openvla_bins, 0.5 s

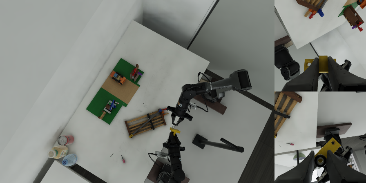R 212 171 1234, -17 79 59, 87 40 -28, 19. L 200 241 1247, -2 -84 55, -82 -31 -49, 14. Camera 1440, 0 -17 -99

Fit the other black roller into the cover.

128 128 128 128 128 128 0 128 128 128 128 128 128 0
